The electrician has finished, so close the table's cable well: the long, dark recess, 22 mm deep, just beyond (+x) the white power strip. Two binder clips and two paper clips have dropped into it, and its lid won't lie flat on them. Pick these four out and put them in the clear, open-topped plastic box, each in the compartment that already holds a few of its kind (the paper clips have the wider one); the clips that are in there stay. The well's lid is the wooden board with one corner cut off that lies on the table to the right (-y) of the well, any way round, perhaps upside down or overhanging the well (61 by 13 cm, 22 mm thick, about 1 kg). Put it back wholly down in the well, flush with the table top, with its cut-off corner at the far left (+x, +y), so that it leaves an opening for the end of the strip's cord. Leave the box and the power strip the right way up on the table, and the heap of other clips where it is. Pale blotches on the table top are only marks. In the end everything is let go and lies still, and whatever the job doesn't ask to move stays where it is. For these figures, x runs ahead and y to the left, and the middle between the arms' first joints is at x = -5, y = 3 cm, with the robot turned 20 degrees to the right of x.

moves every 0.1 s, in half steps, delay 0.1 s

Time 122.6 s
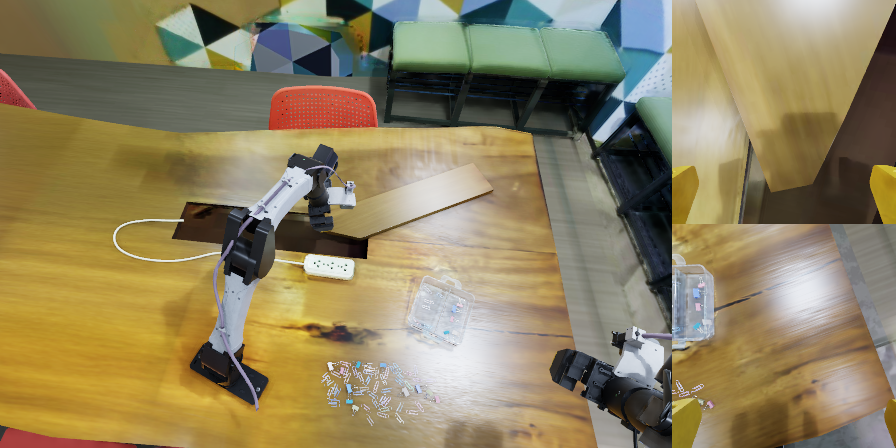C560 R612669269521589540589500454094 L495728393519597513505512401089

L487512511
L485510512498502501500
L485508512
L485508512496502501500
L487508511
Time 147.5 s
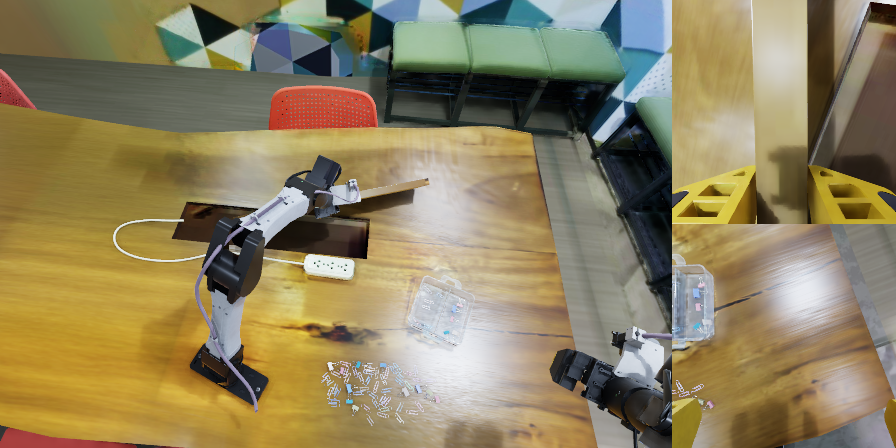C560 R612669269521589540589500454094 L499720400526584547520543412022

L500422530476502468479
L500420532479504469479
L506438540489504474479
L513450549501504478490
L517456547509504482490
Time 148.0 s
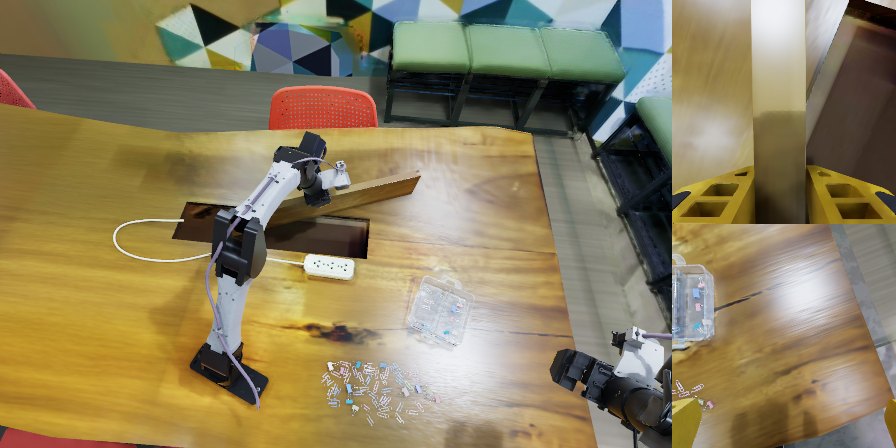C560 R612669269521589540589500454094 L494718401531592524525517405022

L518466540511506483490
L516474533512506485490
L516480528510506486490
L516486528508506487490
L516492528508506487490
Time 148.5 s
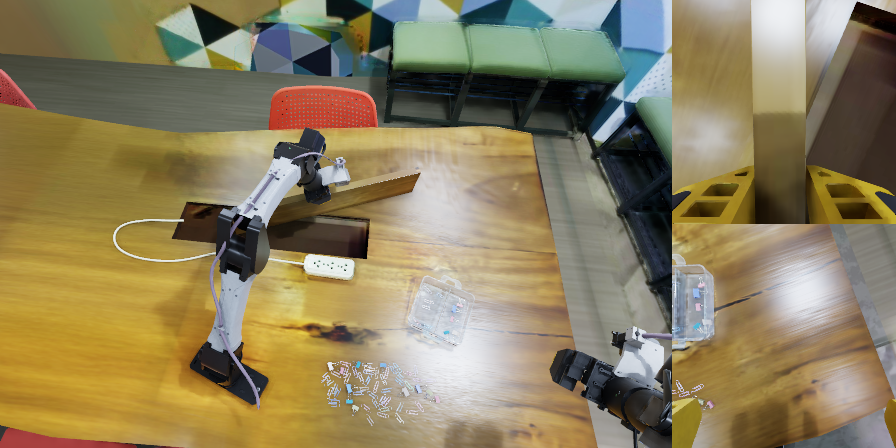C560 R612669269521589540589500454094 L494718403531592523526515405022

L516498526507506489490
L513504525505504490490
L513506525505504490490
L513506525505506490490
L513506525505506490490
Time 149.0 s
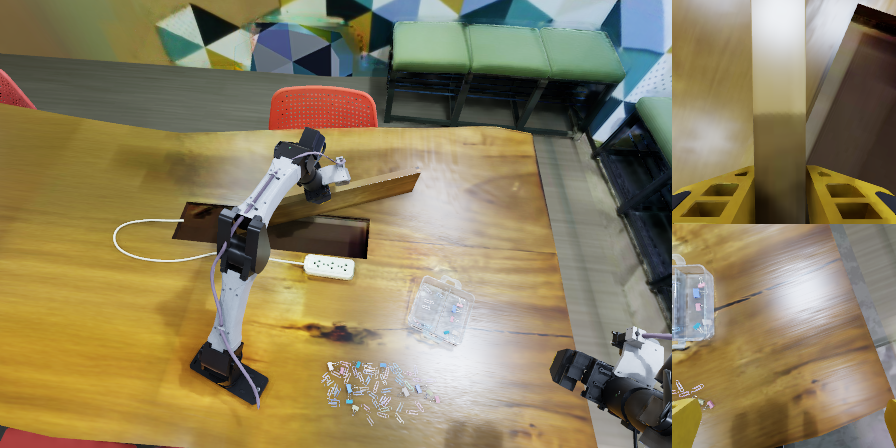C560 R612669269521589540589500454094 L494718403532592523526515405022

L513506525505506490490
L512504523505504490490
L512506523505504490490
L512506521506504492490
L512506521506506492490
L512506521506506492490
L518512515506506492515
L523516511506504492515
L520518508504504492512
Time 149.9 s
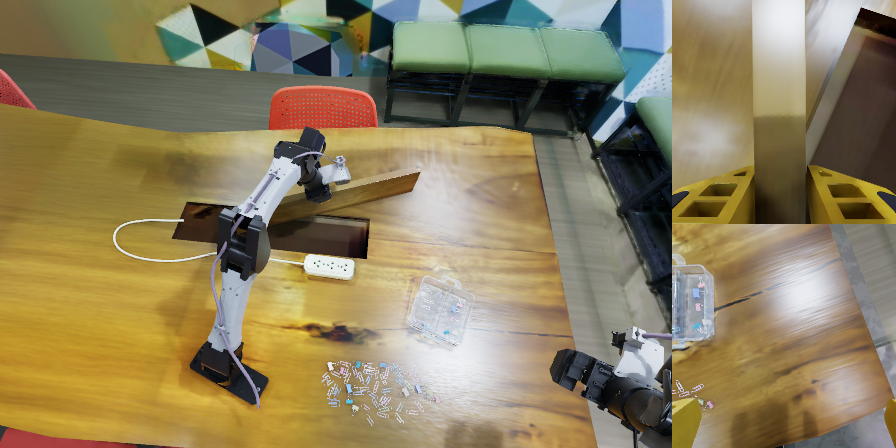C560 R612669269521589540589500454094 L495718405533591525526517405029

L513522495496504495500
L519518493496504495500
L522520497496504495500
L527522497494504496500
L529526498494504496500
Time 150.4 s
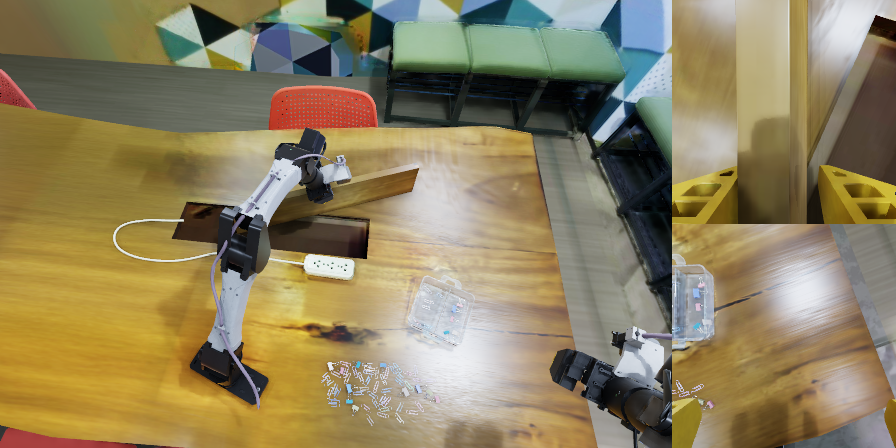C560 R612669269521589540589500454094 L496719407534590527527518405035

L529520498496504495500
L525508498498504494500
L521498499500504494500
L519496500500506494500
L519496500500506494464
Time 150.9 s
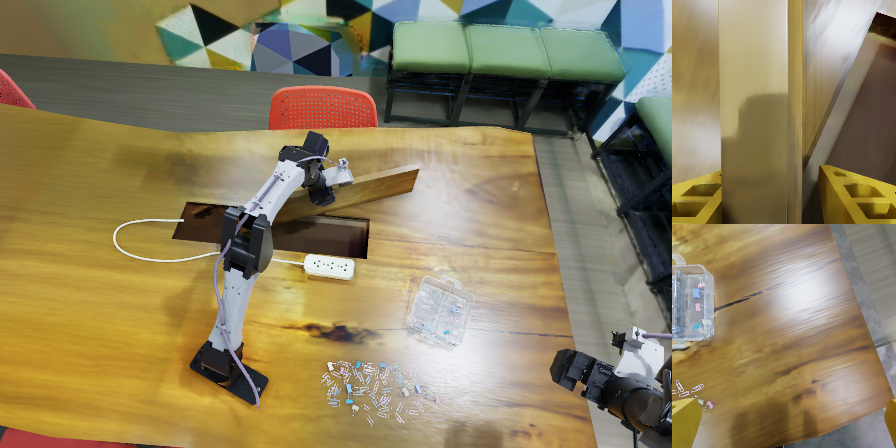C560 R612669269521589540589500454094 L497722407533591525527516405035

L519496500500506494464
L518498502502506495479
L515496505503504497479
L514498504503504497479
L515496505503504497490
L515498505503504497490
L515498505503504497490
L515498505503504497490
L515498505503504497490
L515496505503504497490
L514496504503504497490
L514496504503504497490
L514498504503504497490
L514498504503504497490
L512498504503504497490
L517452511511504490490
L519406517522502484490
L519408517522504484490
L518410515520504485490
L518410515520502485490
L519410517520502485490
L518410515520502485490
L517410517520502485490
L518410515520502485490
L519410517520502485490
L519400517524504483490
L519390519526504483490
L519392519526504483490
L519392519526504483490
L519392519526504483490
L519392519526504483490
L519392519526504483490
L519394517524504483490
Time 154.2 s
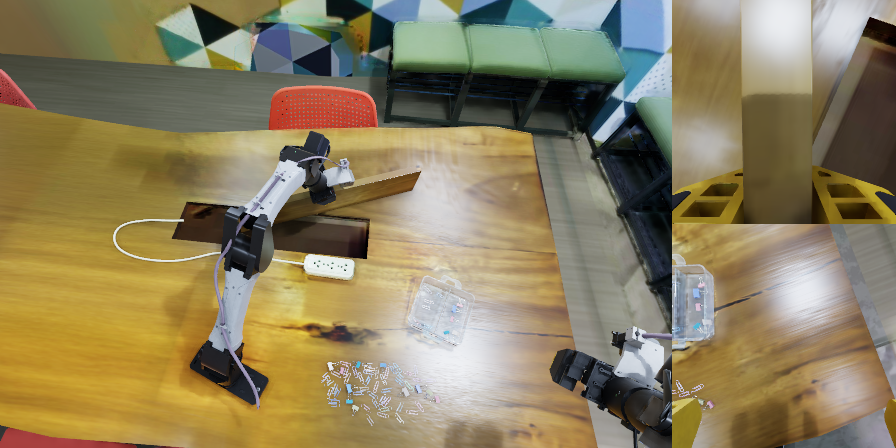C560 R612669269521589540589500454094 L498722406535591524526515405022

L515396514522502484490
L512406511518502485490
L508418506517502488490
L506420504516502490490
L505422502516502490490
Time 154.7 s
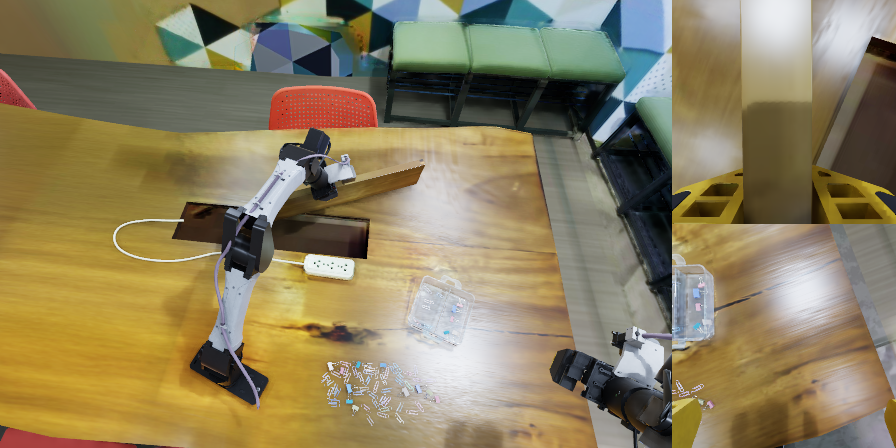C560 R612669269521589540589500454094 L500719408537589527526518405022

L503422503516502490490
L503406503518502490490
L503390503521502488490
L503390503521502488490
L503394501521502488490
L503398501521502488490
L503400501519502489490
L502406499518502490490
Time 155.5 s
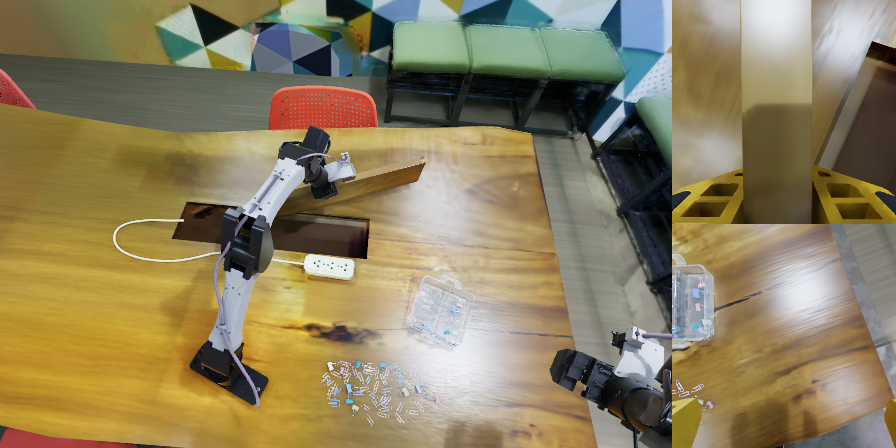C560 R612669269521589540589500454094 L500717408538588528526519405022

L502410499518502490490
L502412499518502490490
L502412499518502490490
L502400499519502489490
L501388497521502488490
L502388499521502488490
L502390499521502488490
L502396499521502488490
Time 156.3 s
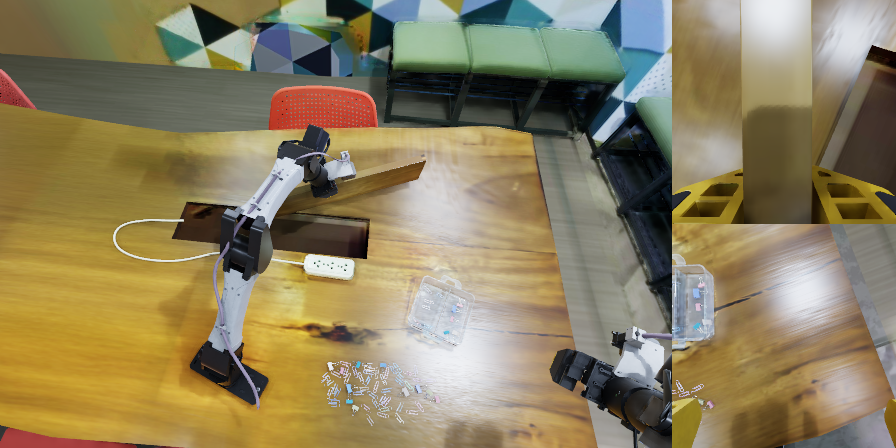C560 R612669269521589540589500454094 L500715408539587530527520406022

L501402497519502489490
L501404497519502489490
L501408497518502490490
L501412497518502490490
L501414497518502490490
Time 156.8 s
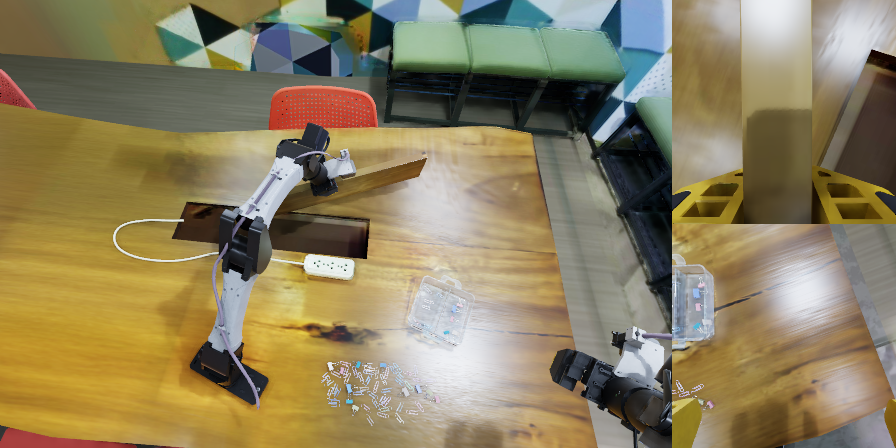C560 R612669269521589540589500454094 L500713408539587531527521406022

L501414497518502490490
L501414497518502490490
L501414497516502490490
L501416497516502490490
L501420497516502490490
L501428497514500491490
L499430498514500491490
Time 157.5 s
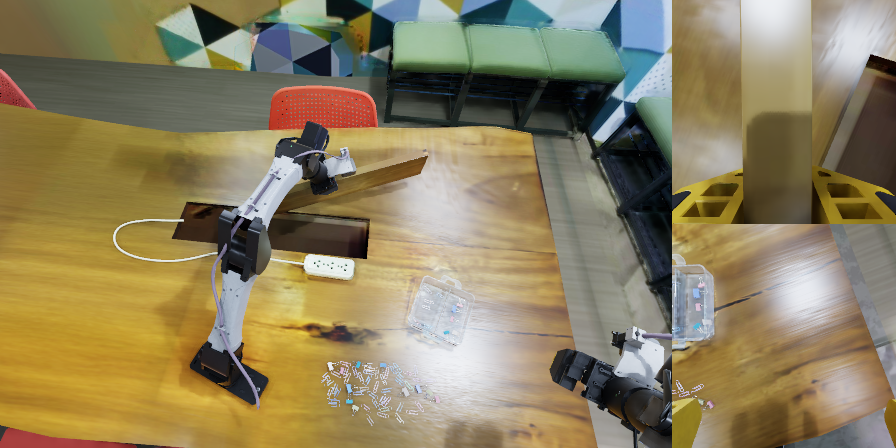C560 R612669269521589540589500454094 L500711408540586532527522406022

L499434498513500493490
L499438498513500493490
L499440498513500493490
L499440498511500494490
L488442489504502499490
L478442480495504504490
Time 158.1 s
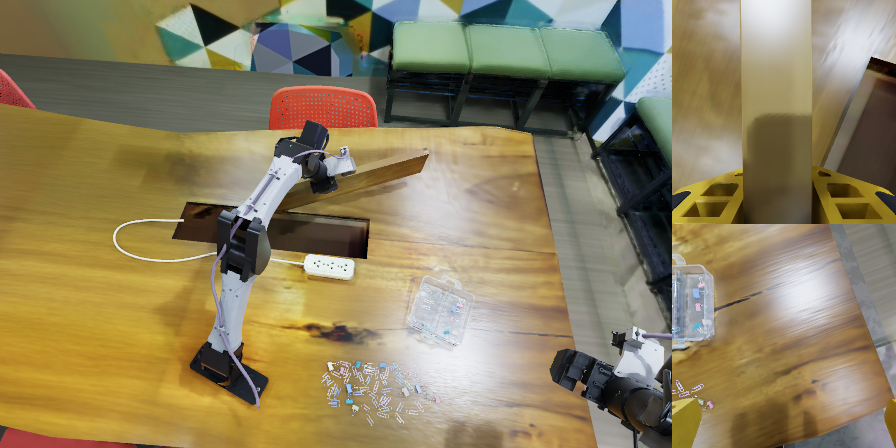C560 R612669269521589540589500454094 L500710408540586532527522406022

L458444470498508505490
L445462477504512505490
L431482465501516508490
L408478449496516512490
L416466455499516509490
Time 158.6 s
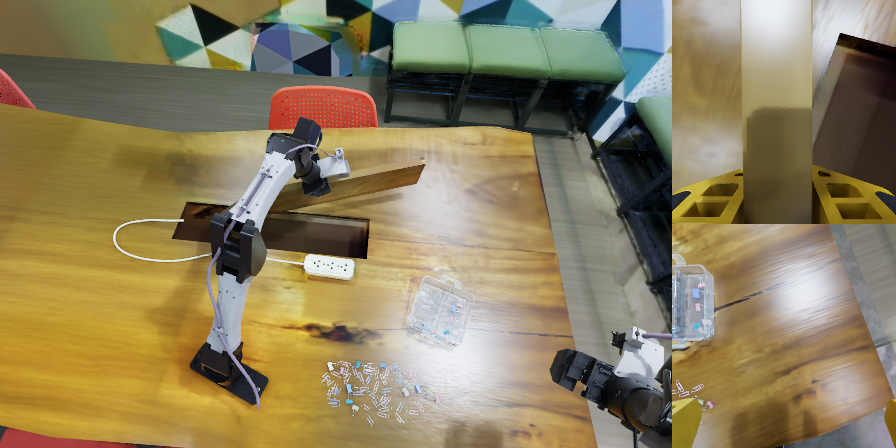C560 R612669269521589540589500454094 L493706401537590524520517404022

L421454456501518504490
L425452454502520499490
L436462450499520496490
L431468448496520495490
L428472447494522496490
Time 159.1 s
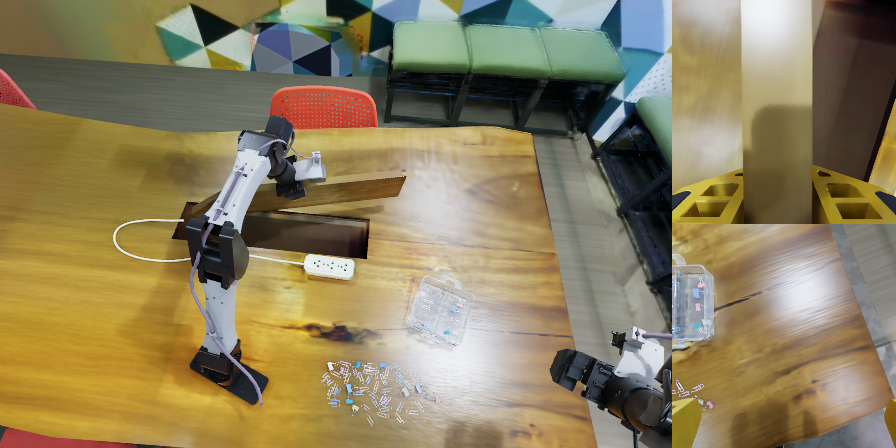C560 R612669269521589540589500454094 L478700395536591520512517402022

L435478448492520494490
L433482449492522496490
L432486450494522494490
L437490448491522493490
L438508450491522493490
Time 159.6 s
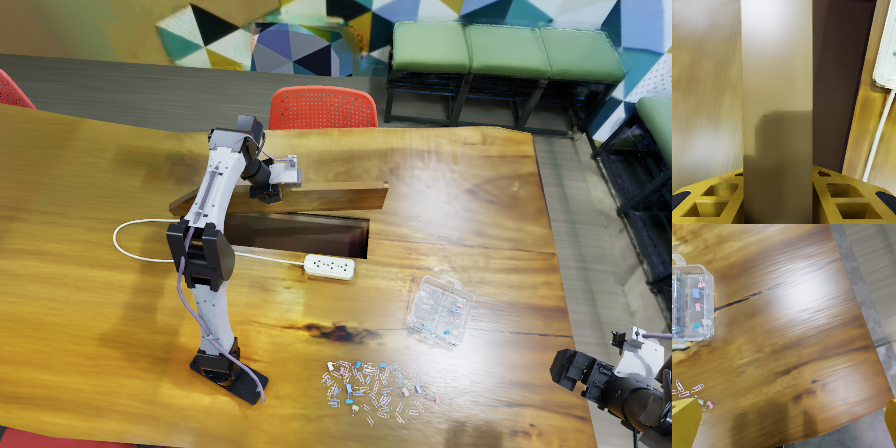C560 R612669269521589540589500454094 L463697388536592513503512401022

L444522454491522493490
L453530455487522492490
L467536461487520492490
L482536466486516490490
L491540469484512491490
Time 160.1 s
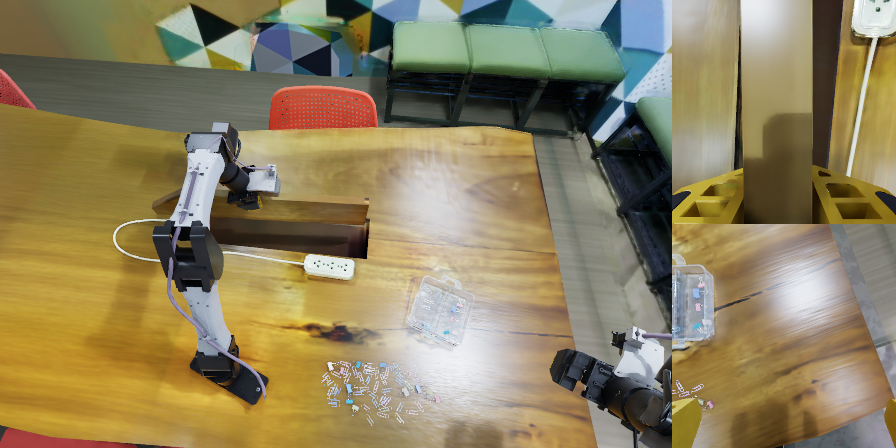C560 R612669269521589540589500454094 L451701384536593507494510401022

L495536474486508490490
L498536475483506489490
L498538475483506489490
L495538474482504490490
L495542474480504490490
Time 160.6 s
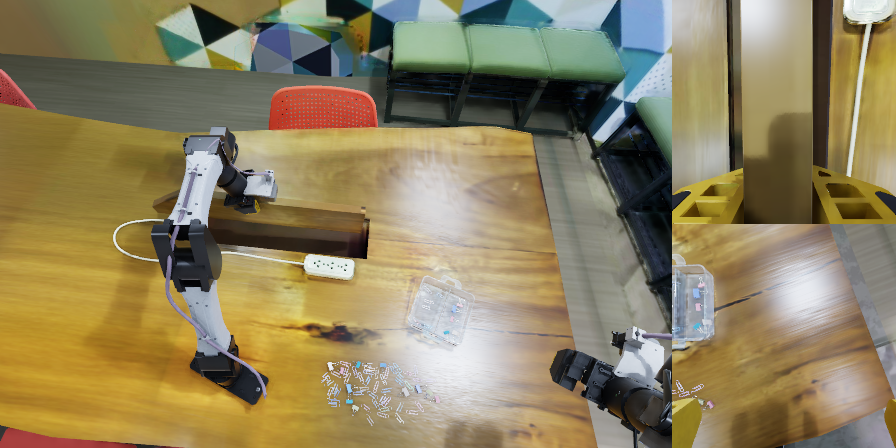C560 R612669269521589540589500454094 L449704383536593505489510401022

L495544474480502490490
L498544475480502490490
L500542475480502490490
L503538478482500490490
L505536477482500490490
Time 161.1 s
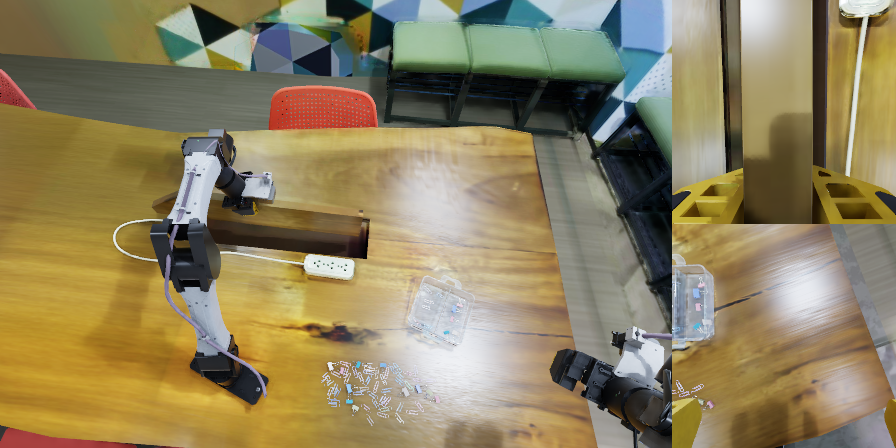C560 R612669269521589540589500454094 L448705383536593504487509401022

L504536475480500490490
L504534475480500490490
L504534475480500490490
L504534475480500490490
L504534475480500490490
L503532480482500491490
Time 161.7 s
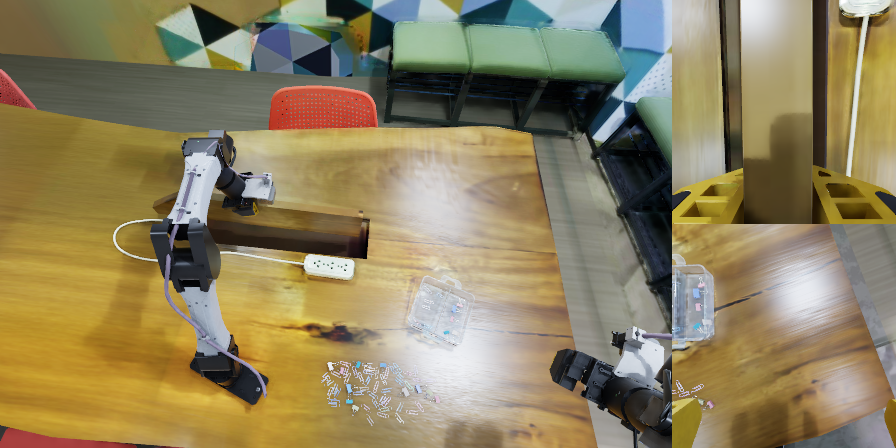C560 R612669269521589540589500454094 L448706382537593503487508401022

L503524484487500494490
L503512490492500496490
L502502495
L502502495
L502502495
L502520495498498501490
L502538493497498503490
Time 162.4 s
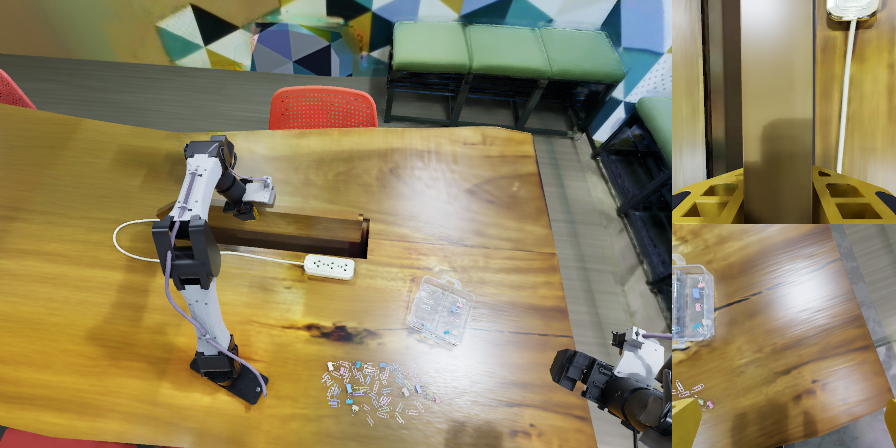C560 R612669269521589540589500454094 L448710381539592498487503401022

L500550489496498508490
L497548486498498511490
L495544487496496514490
L497538484496496514490
L498530484493498511490
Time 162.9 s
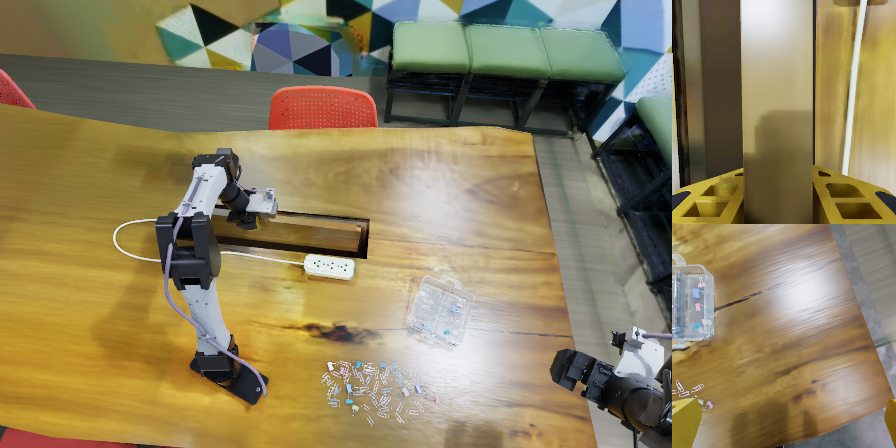C560 R612669269521589540589500454094 L447722379536593496487500401022

L498530482491498510490
L507522478492498507490
L516522473490500508490
L524518471490502508490
L530518464490502508490
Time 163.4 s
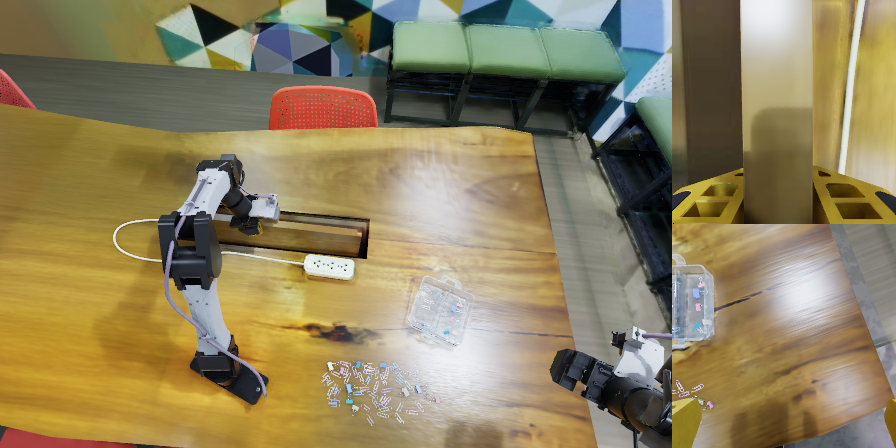C560 R612669269521589540589500454094 L448725378535593494488498401022

L535520460488502508490
L536522458486502507490
L533526461484502503490
L527530463484502503490
L524532464482502502490
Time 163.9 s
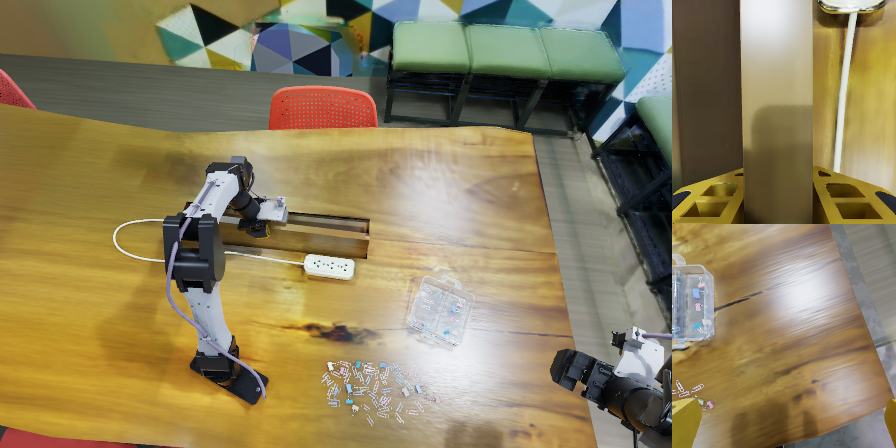C560 R612669269521589540589500454094 L454726375536593492487497401022

L518524473486502503490
L524526471484504503490
L527530469482504502490
L531534468481504500490
L537536466478504499490
L537536466478504499490
L537536466478504499490
L537536466478504499490
L537534466478504499490
L537534466478504499490
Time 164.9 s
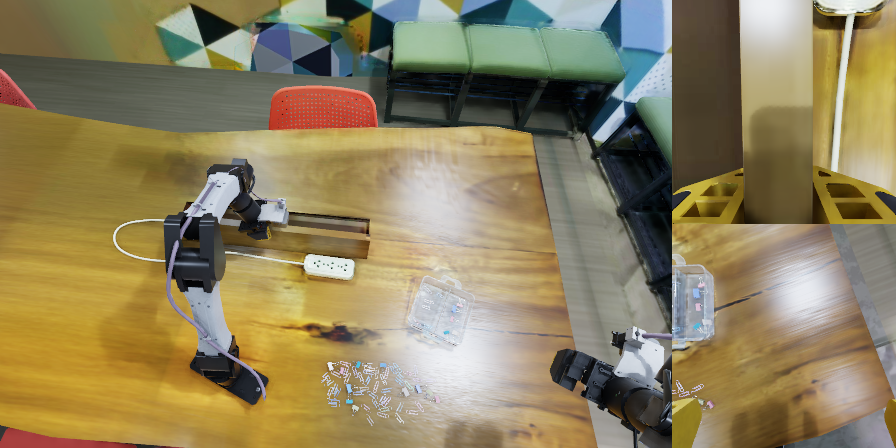C560 R612669269521589540589500454094 L454727375536593491487496401022

L537532466480504498490
L536532464480504498490
L536532464480504498490
L538532463480504498490
L524538466480504503490
L510544467480504505490
L499554473479502512514
L492562477476498517507
L495556493473500524508
L487550511471500533500
L484546527477502538510
L483546529482502540509
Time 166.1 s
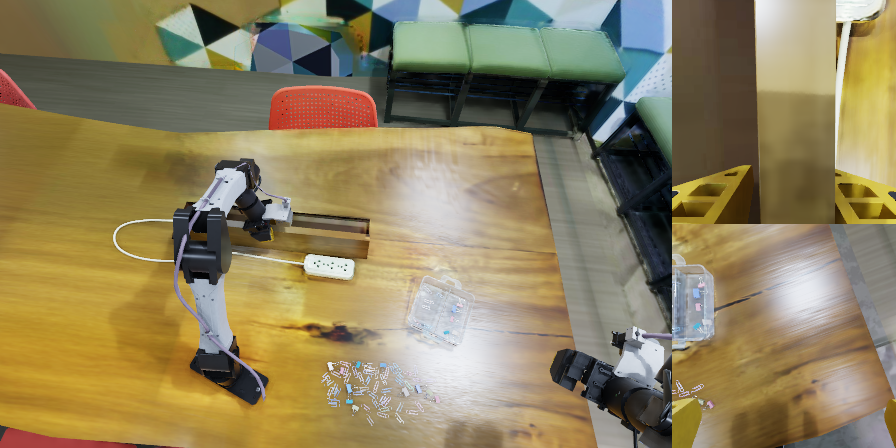C560 R612669269521589540589500454094 L456729375534592482486486402033

L480548515485502537500
L478550510485504537514
L474550505484504539514
L473550503485504537507
L474554498486504539517
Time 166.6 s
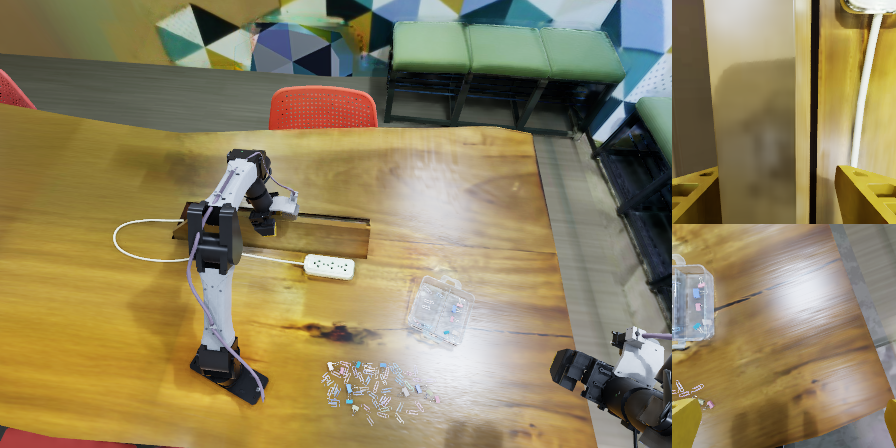C560 R612669269521589540589500454094 L457730381524595478487481403053

L473554495486504539516
L472552493487504536507
L473552490487506536515
L475554488487506536515
L475554490489506536506
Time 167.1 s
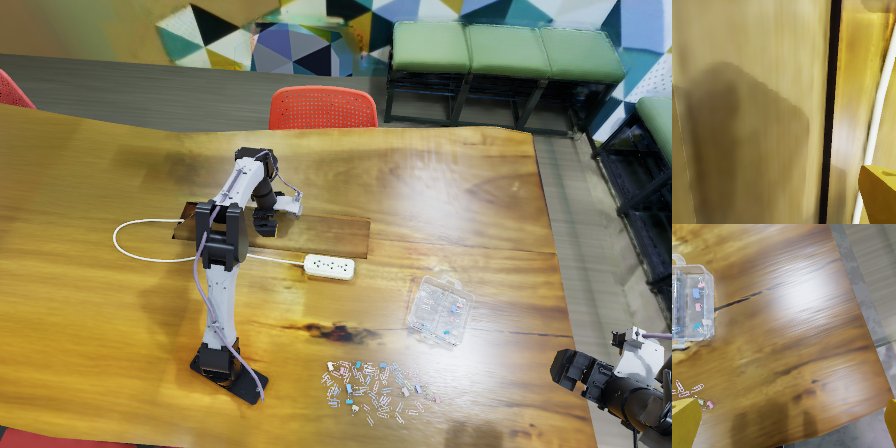C560 R612669269521589540589500454094 L457733383515596478487480403080

L476548485488504532500
L476544485488504527500
L478544485488504525500
L478542485487504524500
L478542485487504524500
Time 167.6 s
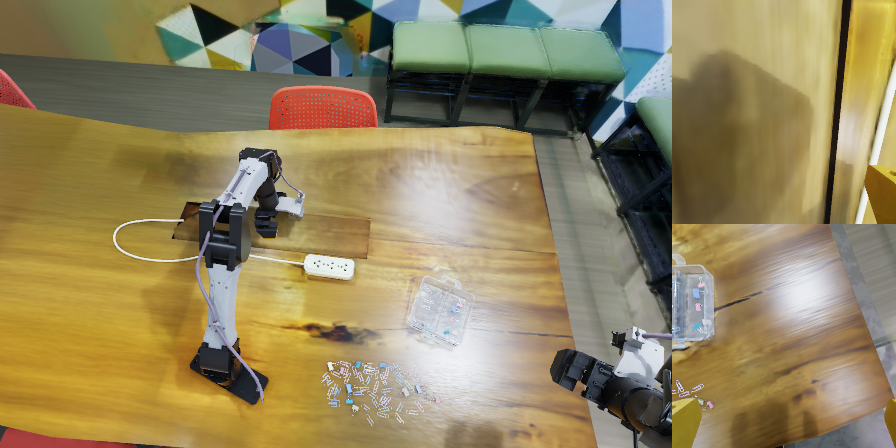C560 R612669269521589540589500454094 L456734384510597478488479403084

L477542483487504524500
L477540483487502524500
L477540483486504522500
L477540483486504522500
L477540483486504522500
L478538480486504522500
L478538480486504522500
L478534480488502521500
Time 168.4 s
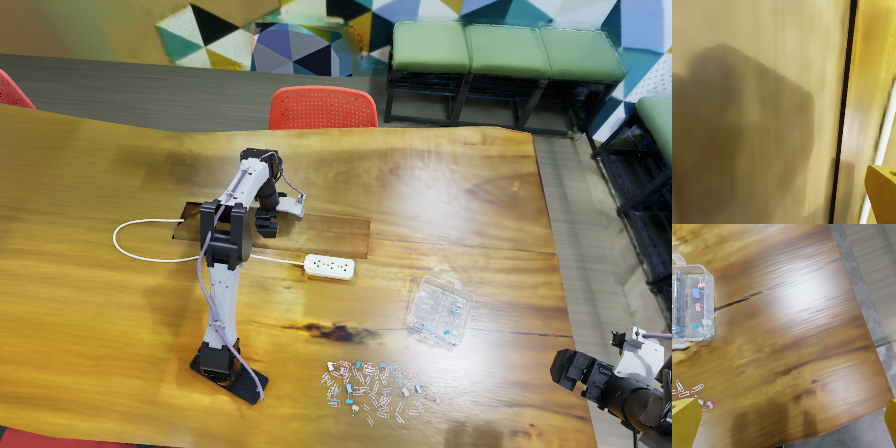C560 R612669269521589540589500454094 L456735384509597478487479403084

L478534480488502521500
L478534480488502519500
L478534480488502519500
L478534480488502519500
L480538484490502520510
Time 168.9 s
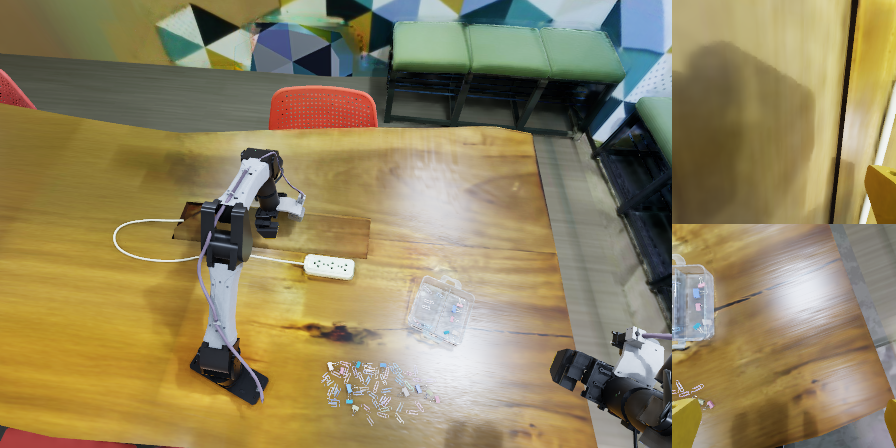C560 R612669269521589540589500454094 L456735384508597478487479403084

L482540490493500522510
L482546496494502525505
L482546502497502529500
L481548507497502529500
L483544506497502529500
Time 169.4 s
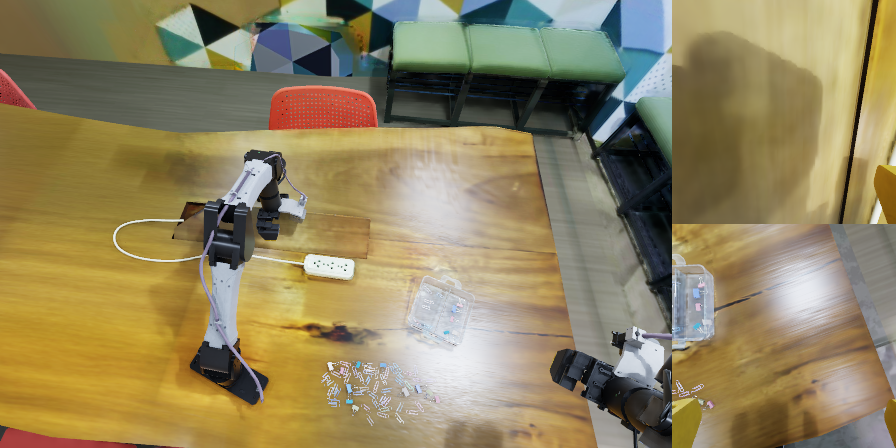C560 R612669269521589540589500454094 L456738386504598479488479403093

L482536502496502525500
L484528502498502524500
L485526505498502526500
L484522503498502524500
L484520503499502522500
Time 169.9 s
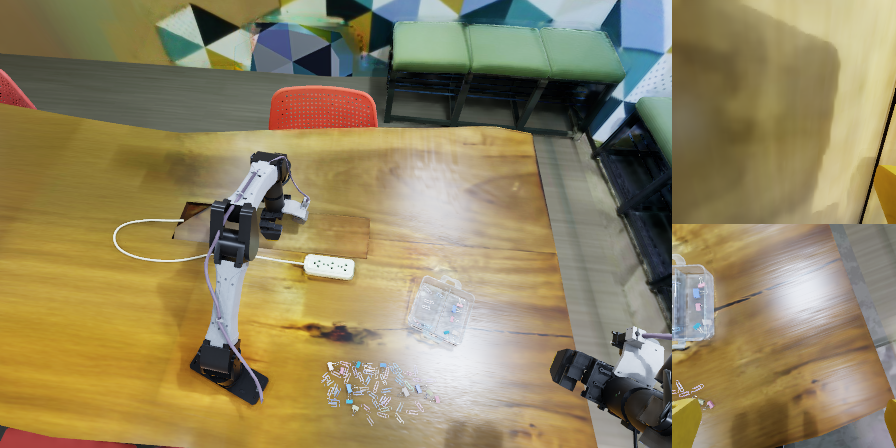C560 R612669269521589540589500454094 L456742388498598480488480403093

L484516502498502518500
L484512503498502518500
L482512504498502518500
L482510502500502517500
L484508502500502517500
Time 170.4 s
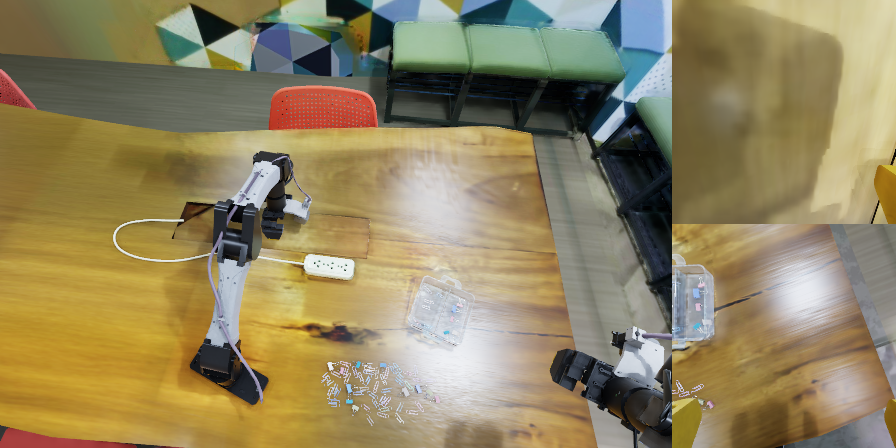C560 R612669269521589540589500454094 L457744389497598479488479403094

L483506500500502517500
L483506500500502517500
L483506500502502516500
L483506500502502516500
L483506500500502517500
L483506500499502515500
L483506500501502515500
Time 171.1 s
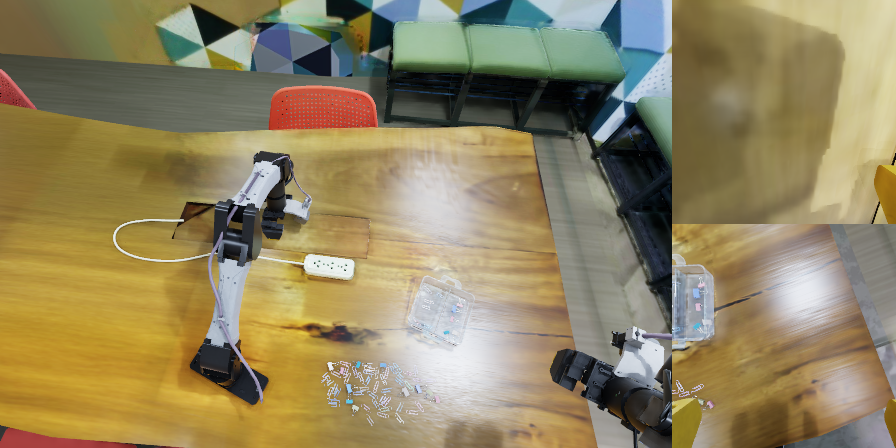C560 R612669269521589540589500454094 L457744389497598479488479403094

L483506500501502515500
L483506500499502515500
L483506500499502515500
L483506500502502516500
L483506500502502516500
L483506500501502515500
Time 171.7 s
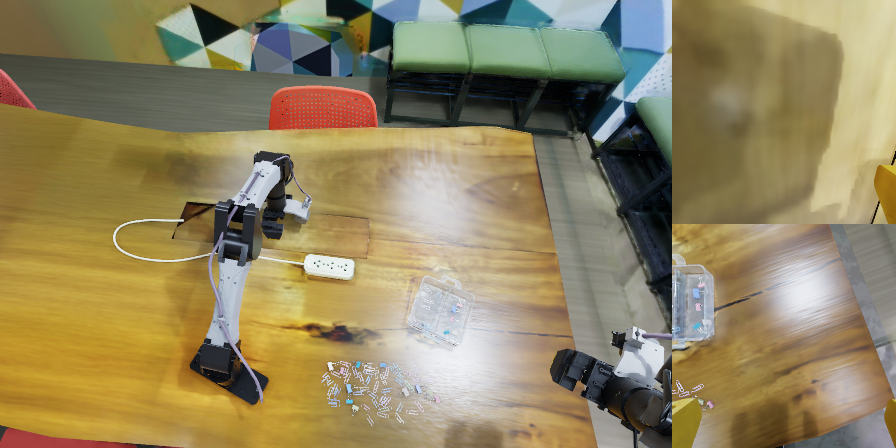C560 R612669269521589540589500454094 L457744389496598479488478403094

L483506500501502515500
L483506500501502515500
L483506500502502516500
L483506500501502515500
L483506500501502515500
L483506500500500513500
L483506500500500513500
L483506500500500511500
L482508498500500511500
L483506500500500511500
L484506502500500511500
L484506503501500510500
L484506503501500510500
L485506505501500510500
L485506505503500509500
L484506508503500509500
L484506510503500509500
L484506510503500509500
L485506512505500509500
L486504513505500509500
L486502513505500509500
L486500520508500510500
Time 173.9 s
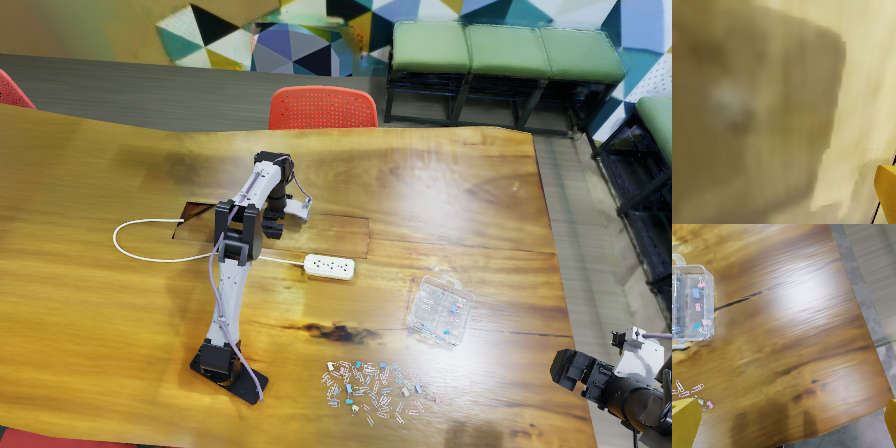C560 R612669269521589540589500454094 L457744389496598479488479403094

L486498526510500509500
L486492526510500509500
L483492517504500511500
L481456513514498510500
L481426511522498507500
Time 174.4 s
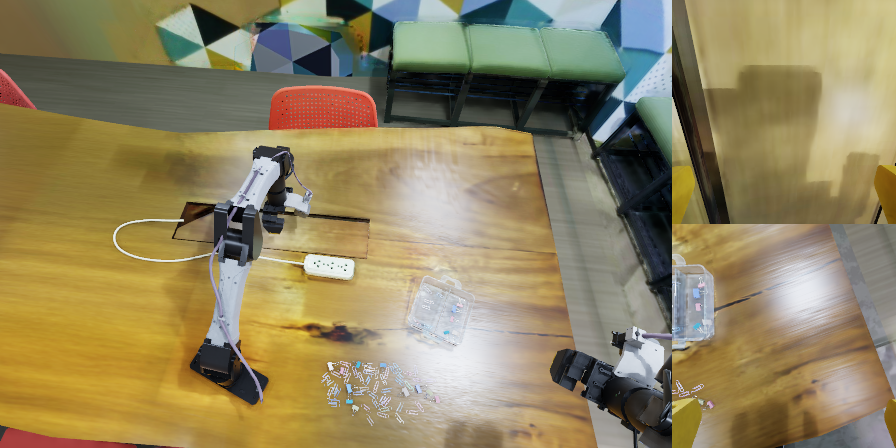C560 R612669269521589540589500454094 L457739394497599485488485402094

L480400492527486505500
L481378481535476503500
L480390462530462500500
L480418450521456499500
L483442445514450497500
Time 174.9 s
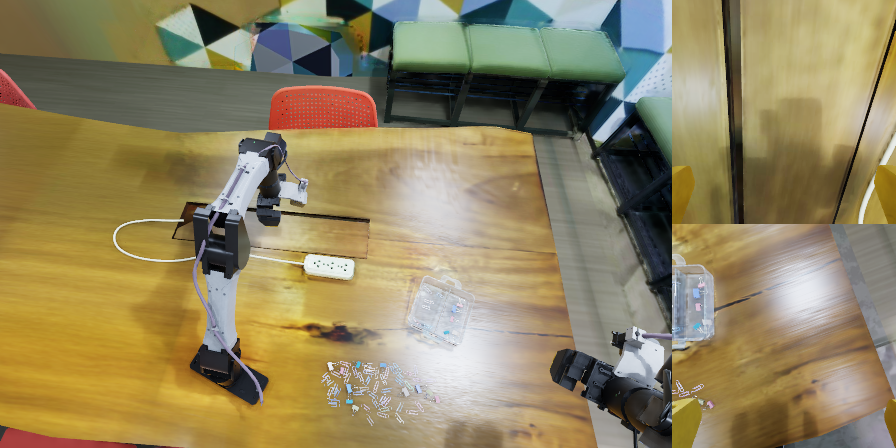C560 R612669269521589540589500454094 L457719391501600504499504400094

L487450443511448494500
L489446444512448492500
L491440444513448489500
L491440444513448489500
L491442444512448487500
